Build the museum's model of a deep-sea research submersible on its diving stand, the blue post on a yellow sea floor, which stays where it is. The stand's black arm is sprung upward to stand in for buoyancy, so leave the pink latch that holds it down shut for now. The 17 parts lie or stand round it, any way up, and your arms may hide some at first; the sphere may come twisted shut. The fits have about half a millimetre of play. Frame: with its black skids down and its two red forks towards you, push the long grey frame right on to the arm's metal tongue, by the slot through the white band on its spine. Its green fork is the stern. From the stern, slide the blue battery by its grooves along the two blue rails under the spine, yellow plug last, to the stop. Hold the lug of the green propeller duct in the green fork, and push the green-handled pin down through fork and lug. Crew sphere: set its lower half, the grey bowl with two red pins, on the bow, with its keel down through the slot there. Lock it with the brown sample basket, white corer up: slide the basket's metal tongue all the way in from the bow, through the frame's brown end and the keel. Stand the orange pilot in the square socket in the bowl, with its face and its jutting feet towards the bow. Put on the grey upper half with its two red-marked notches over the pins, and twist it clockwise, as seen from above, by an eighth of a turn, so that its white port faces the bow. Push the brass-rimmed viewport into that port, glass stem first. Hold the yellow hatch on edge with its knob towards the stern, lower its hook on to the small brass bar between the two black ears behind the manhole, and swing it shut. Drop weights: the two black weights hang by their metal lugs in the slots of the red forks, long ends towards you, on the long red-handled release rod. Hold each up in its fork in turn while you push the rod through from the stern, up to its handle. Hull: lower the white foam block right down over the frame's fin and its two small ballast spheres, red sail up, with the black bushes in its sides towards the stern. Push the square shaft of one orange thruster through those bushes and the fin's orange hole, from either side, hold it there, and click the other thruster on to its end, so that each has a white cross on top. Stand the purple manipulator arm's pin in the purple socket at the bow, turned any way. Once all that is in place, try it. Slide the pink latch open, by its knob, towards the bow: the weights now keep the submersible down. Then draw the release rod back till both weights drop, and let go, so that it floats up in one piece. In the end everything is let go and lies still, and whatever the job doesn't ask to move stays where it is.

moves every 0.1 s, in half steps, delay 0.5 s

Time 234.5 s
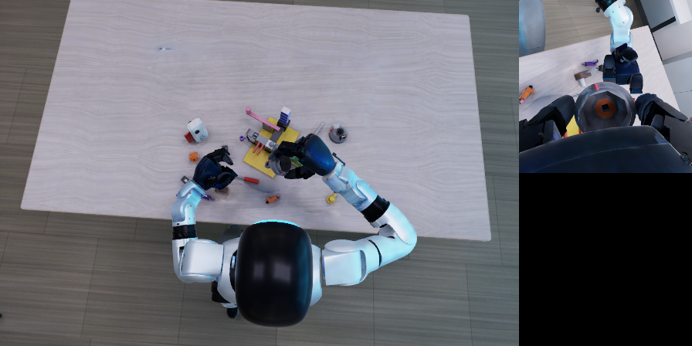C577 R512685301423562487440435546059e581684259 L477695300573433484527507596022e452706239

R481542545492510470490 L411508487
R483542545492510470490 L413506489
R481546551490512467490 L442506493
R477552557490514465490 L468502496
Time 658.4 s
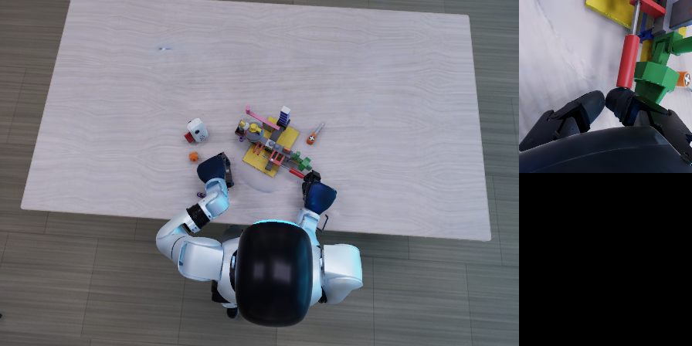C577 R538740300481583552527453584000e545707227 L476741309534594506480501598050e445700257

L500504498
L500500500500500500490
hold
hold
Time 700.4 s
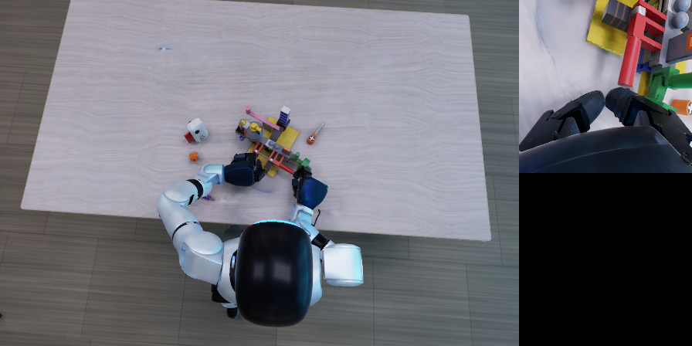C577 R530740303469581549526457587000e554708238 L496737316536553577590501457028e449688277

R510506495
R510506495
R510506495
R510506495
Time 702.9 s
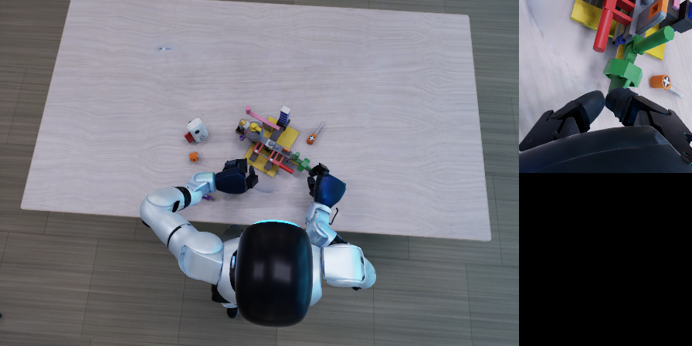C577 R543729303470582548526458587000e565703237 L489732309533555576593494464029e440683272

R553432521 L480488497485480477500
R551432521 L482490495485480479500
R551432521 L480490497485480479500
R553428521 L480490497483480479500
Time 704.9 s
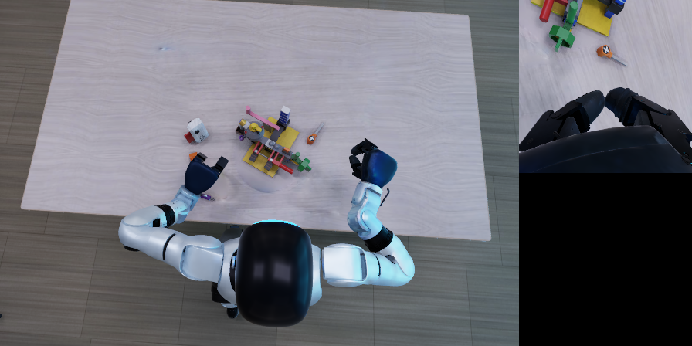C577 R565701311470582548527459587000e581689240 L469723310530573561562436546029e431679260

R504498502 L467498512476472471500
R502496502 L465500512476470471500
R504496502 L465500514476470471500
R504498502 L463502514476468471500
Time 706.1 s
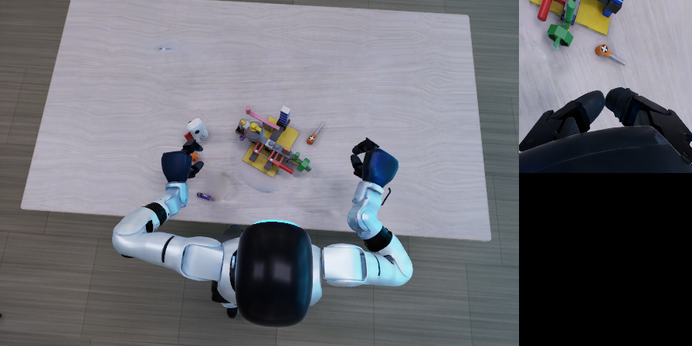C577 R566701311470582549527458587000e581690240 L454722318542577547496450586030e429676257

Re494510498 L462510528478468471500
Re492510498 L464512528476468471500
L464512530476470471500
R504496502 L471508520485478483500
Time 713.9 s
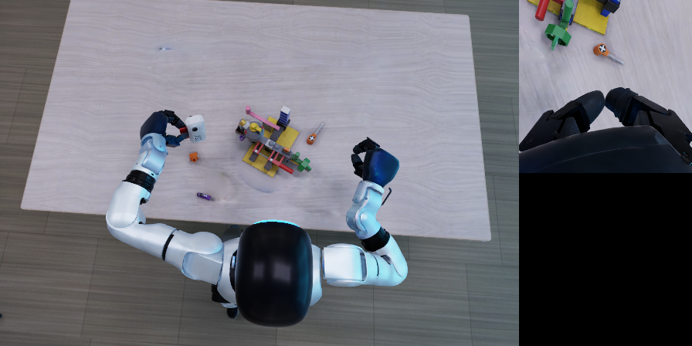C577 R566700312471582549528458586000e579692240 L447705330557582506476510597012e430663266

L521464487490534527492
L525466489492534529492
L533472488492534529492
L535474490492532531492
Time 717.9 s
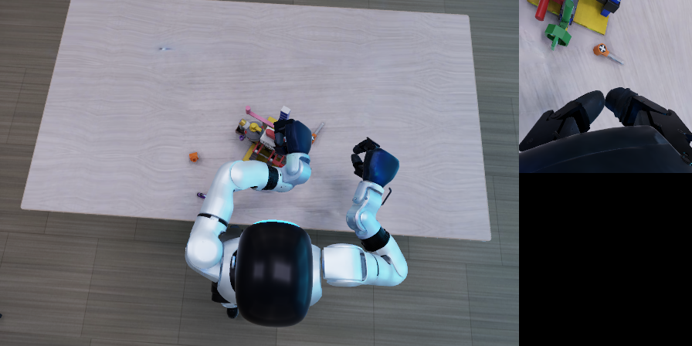C577 R566700312471582549528458586000e579692240 L516706325436570533548502588012e488672289

L508496502
L508496500
L508496500
L508496500
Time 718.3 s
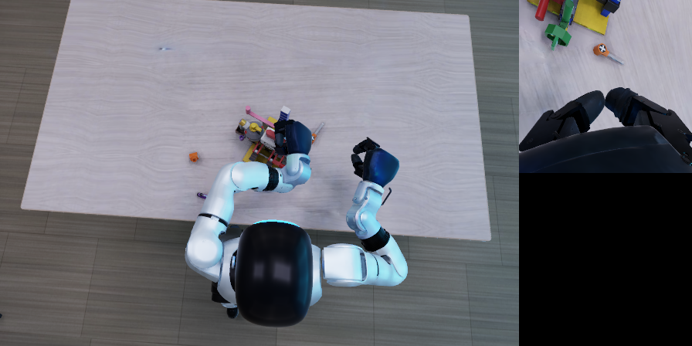C577 R566700312471582549528458586000e579692240 L516707326437570533548501588012e488674289

L508496500
L508496500
L508496500
L508496500
L506496500
L502496502
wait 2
L500488502493500488508
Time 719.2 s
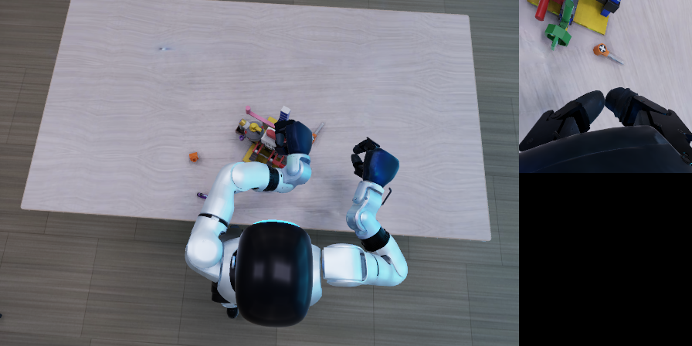C577 R566700312471582549528458586000e579692240 L517707326437570534548501588012e489674289

L500480502485502475500
L500476500478502463514
L504476496476504459500
L508478494478504459500
L508482494476504461500
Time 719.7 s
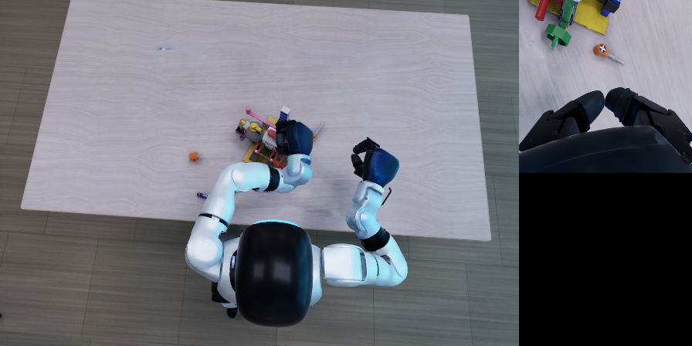C577 R566700312471582549528458586000e579692240 L517706326438571534548500588011e487673289

L508484494476504461507
L506482496476504459506
L508482496478504459512
L510484495478504459511
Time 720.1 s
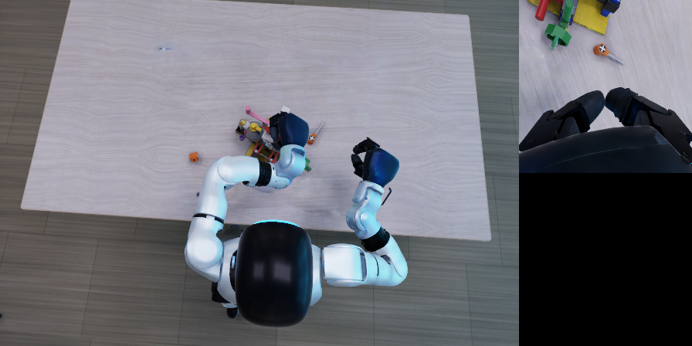C577 R566700312471582549528458586000e579692240 L515702327455586525548500588015e481671291

L508486498478504459516
L506486498478504459513
L506486498478506459517
L506484498478506457514
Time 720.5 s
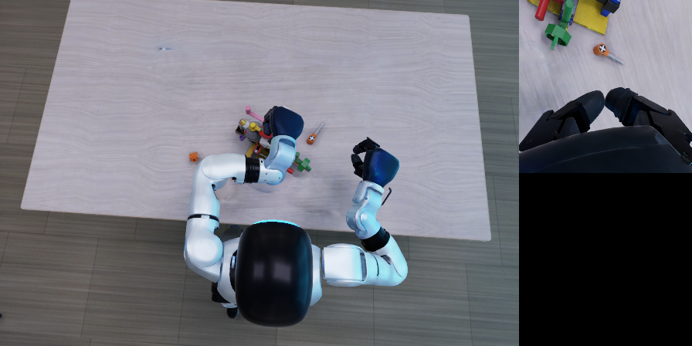C577 R566700312471582549528458586000e579692240 L515700327475596512548501587018e474673292

L506486496478506457517
L506484498479504457515
L508486498480506459518
L506486498480504459515
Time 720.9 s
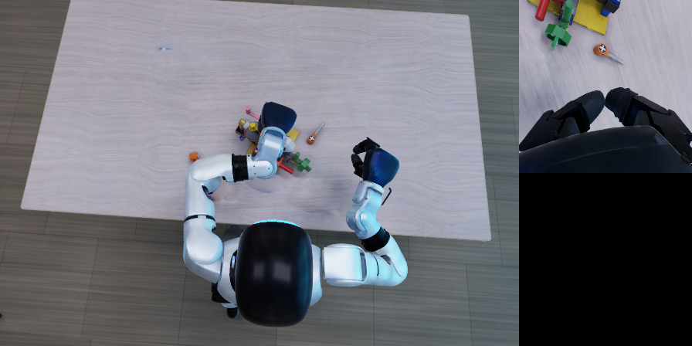C577 R566700312471582549528458586000e579692240 L515699327498600499549502587028e468676291

L504488498480504459518
L502488500480504459515
L502490500480504459515
L502490500480504459511
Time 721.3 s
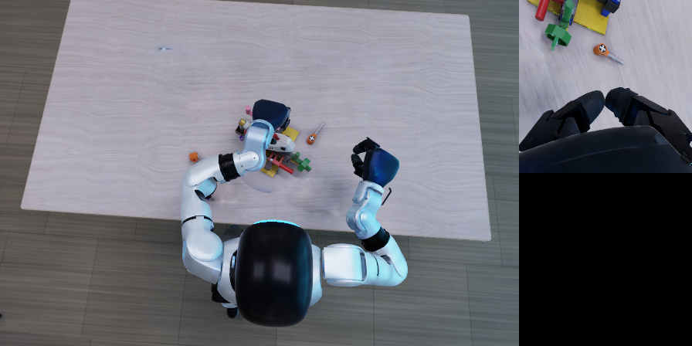C577 R566700312471582549528458586000e579692240 L514698327521597485550502587040e464681288

L504494496479506457509
L506496496479506457507
L506498496479506457506
L506496496479506457505
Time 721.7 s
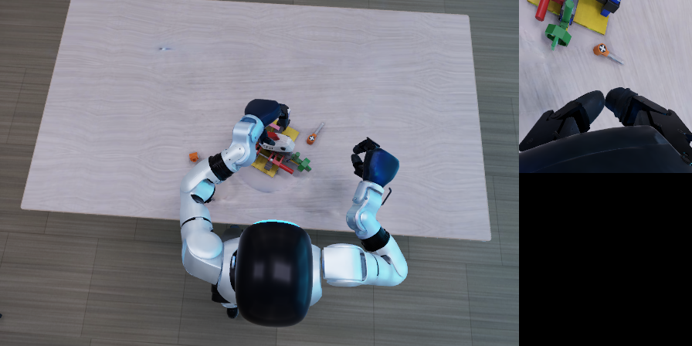C577 R566700312471582549528458586000e579692240 L514698328542587473550503587052e462685286

L506498496479506457505
L508500496481504455505
L512500493486504467505
L515498489493504476505
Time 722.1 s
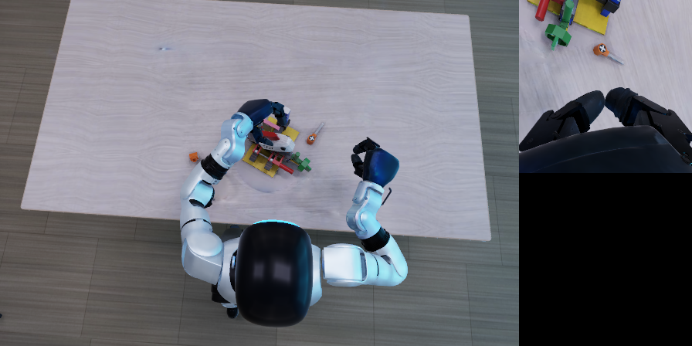C577 R566700312471582549528458586000e579692240 L513699328560571463551503586055e461689283

L515498489497504486500
L517502487497504486500
L515498489499504488500
L512494491500504492500
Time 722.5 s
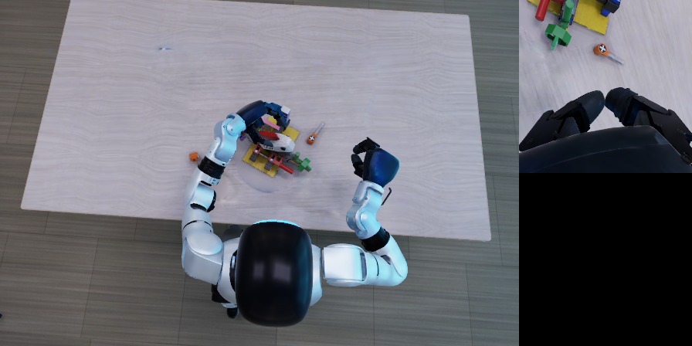C577 R566700312471582549528458586000e579692240 L513702328573551455551503586056e462692281

L510492491502504494500
L510492491500504494500
L510492491502504494500
L508492492500504494500
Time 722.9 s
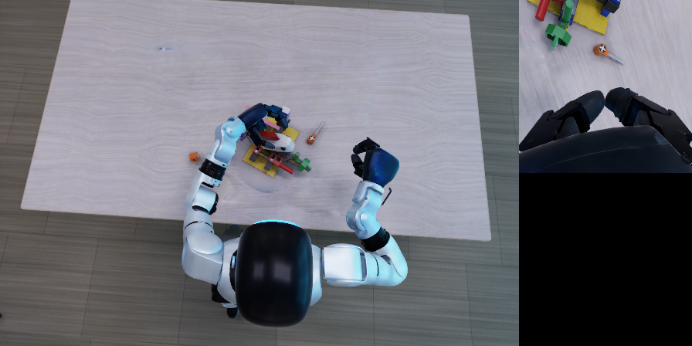C577 R566700312471582549528458586000e579692240 L514703327576546454551502586056e463694280

L508492492500506496500
L508490492500506496500
L508492492500506496500
L508492492502504496500
L508490492502504496500
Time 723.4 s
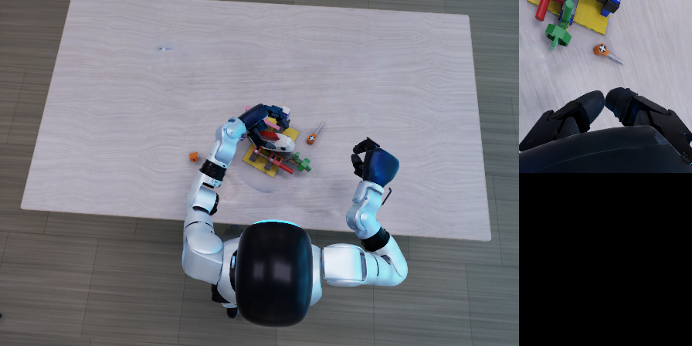C577 R566700312471582549528458586000e579692240 L514703327576545454551501586056e463694279

L508490492502504496500
L508490492500504496500
L508492492502504496500
L508492492502504496500
L508490492502506496500
L508492492502506496500
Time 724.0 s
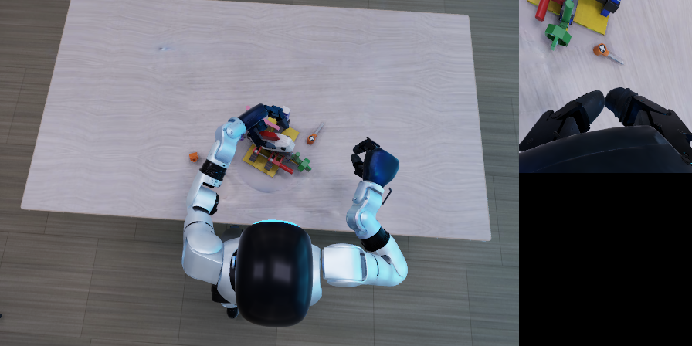C577 R566700312471582549528458586000e579692240 L514703327576545454551502586056e463694279

L508492492502506496500
L508492492500504496500
L508490492500504496500
L508490492500504496500
L508490492502504496500
L508490492502506496500
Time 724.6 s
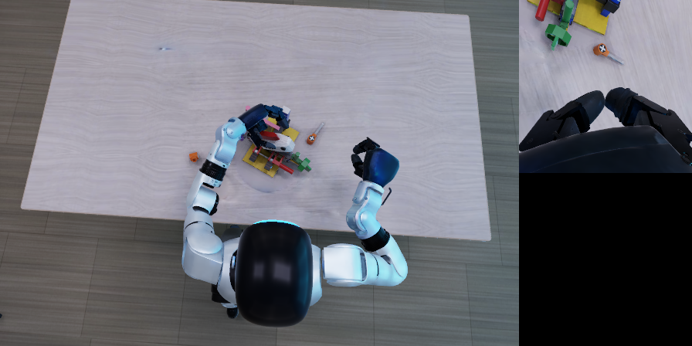C577 R566700312471582549528458586000e579692240 L514703327576545454551501586056e463694279

L508490492502506496500
L508492492502506496500
L508492492502504496500
L515492485502504494500
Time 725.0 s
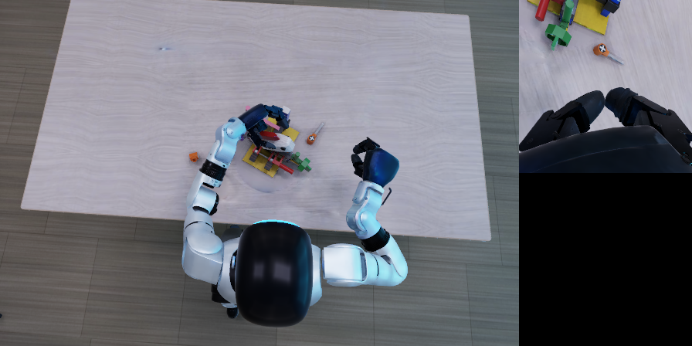C577 R566700312471582549528458586000e579692240 L514703327576545454551502586056e463694279

L523492479502502494500
L527494474502502494500
L527494474500504494500
L525498477500506496500
L519498483
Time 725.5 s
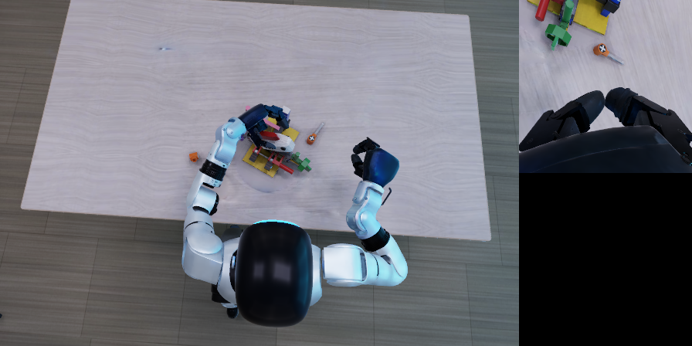C577 R566700312471582549528458586000e579692240 L514704327577545455551501586056e463694279

L517498487
L519498487
L517500487
L513498487
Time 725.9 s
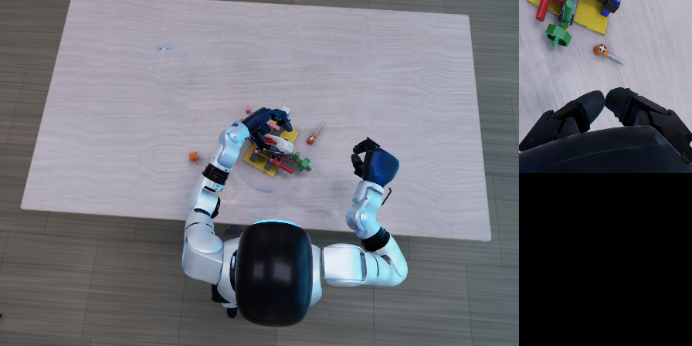C577 R566700312471582549528458586000e579692240 L517704325578543455550501587057e464696278

L509496489
L510492491
L510490491
L510490491
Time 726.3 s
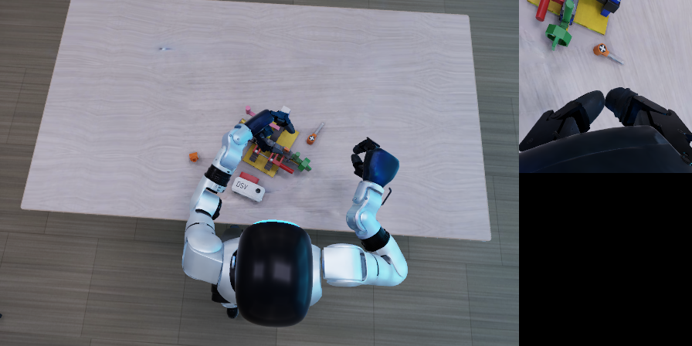C577 R566700312471582549528458586000e579692240 L519705324578543455550501587057e465697277

L510490491
L510490491
L510492491
L506492494
L504494496
L504496496
L504496496
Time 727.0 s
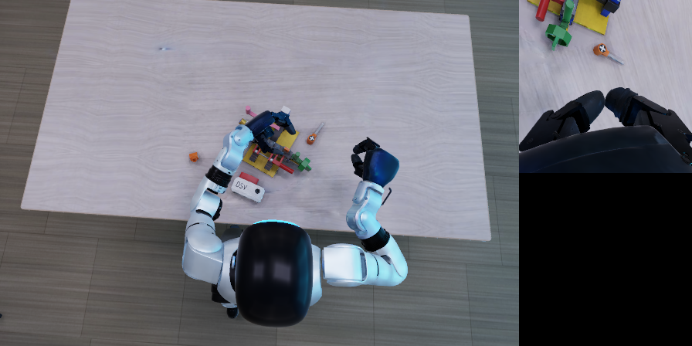C577 R566700312471582549528458586000e579692240 L520705323578544455550501587057e465697277

L504496496
L504496496
L504496496
L502496496
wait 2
L500502498500500500500
L498502500
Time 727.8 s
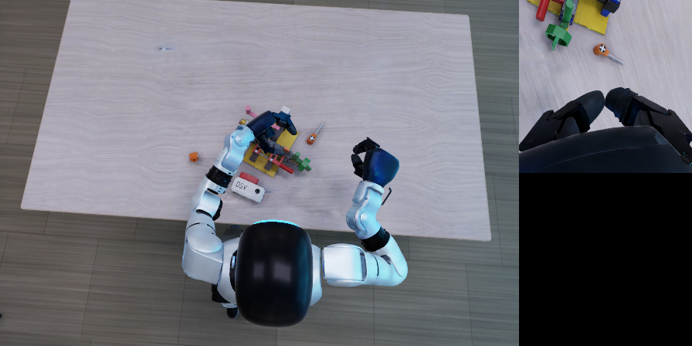C577 R566700312471582549528458586000e579692240 L520705323578544454551500586057e465697277

L498502500500498500460
L498500500500498500460
L498500500500498500460
L500500500500500500467
L500500500500500500478
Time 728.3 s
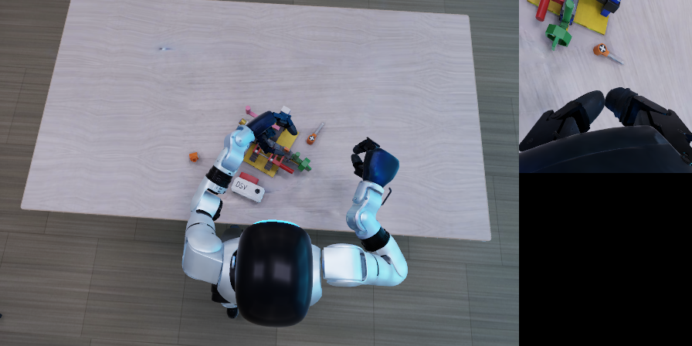C577 R566700312471582549528458586000e579692240 L520705323578544454551500586057e465697277

L500500500500500500490
hold
hold
hold
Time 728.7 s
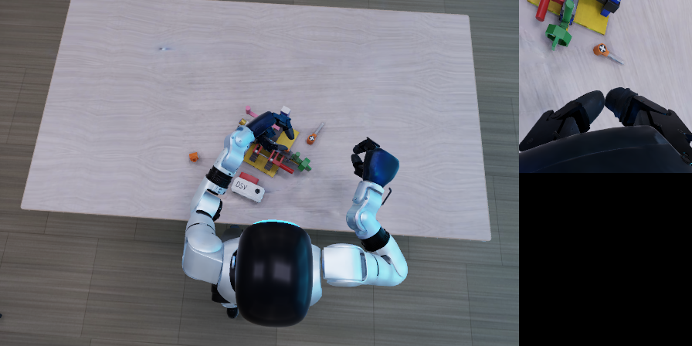C577 R566700312471582549528458586000e579692240 L520705323578544455550500586011e465697277

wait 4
L500500500500500500540
L500500502500500500540
L500500500500500500540
L498500502500500500540
L500500500500500500536
L500500500500500500528
